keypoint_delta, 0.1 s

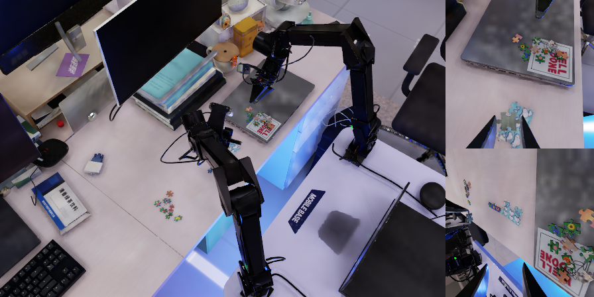R 105 1099 907, -45 66 -60, 41 75 51, 29. L 7 1115 789, 38 64 67, 90 -11 -41, 21. Camera 1219, 0 84 55, 100 0 0

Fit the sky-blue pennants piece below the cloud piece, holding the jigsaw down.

R482508479485446481476467470 L476505474526426528541421531
